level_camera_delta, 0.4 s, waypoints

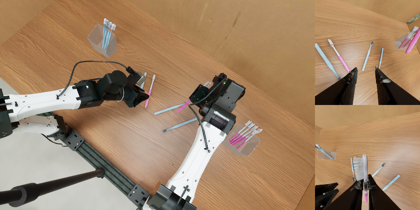R 160 698 234, -14 77 62, 80 46 -39, 5. L -48 773 250, 75 64 17, 54 -45 -71, 36. Camera 946, 1 97 26, 100 -1 0

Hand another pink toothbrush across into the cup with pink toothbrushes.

R641467409509526455495 L508567533496460544501
